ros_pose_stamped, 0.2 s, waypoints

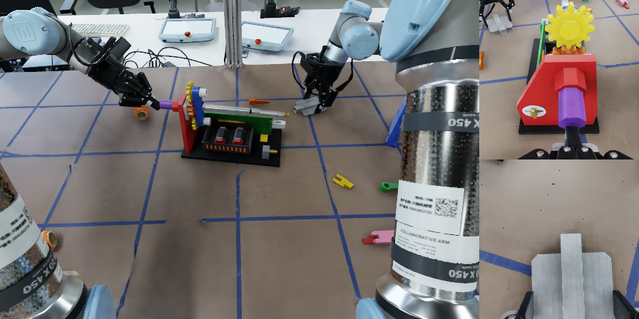R 736 -262 11, -8 24 -97, 95 32 0, 76. L 589 214 145, -14 -73 -67, -98 19 0, 0. Camera -16 -11 612, 65 0 -76, -2 -100 -2
right_pose: {position: {x: 0.7358, y: -0.2618, z: 0.0106}, orientation: {x: -0.578, y: -0.806, z: -0.076, w: 0.103}}
right_gripper: {position: 0.0757}
left_pose: {position: {x: 0.5892, y: 0.2137, z: 0.1454}, orientation: {x: 0.582, y: -0.703, z: 0.260, w: 0.314}}
left_gripper: {position: 0.0000}

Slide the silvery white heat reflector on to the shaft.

right_pose: {position: {x: 0.7360, y: -0.2617, z: 0.0105}, orientation: {x: -0.574, y: -0.808, z: -0.075, w: 0.109}}
right_gripper: {position: 0.0355}
left_pose: {position: {x: 0.5892, y: 0.2146, z: 0.1455}, orientation: {x: 0.584, y: -0.701, z: 0.265, w: 0.312}}
left_gripper: {position: 0.0004}
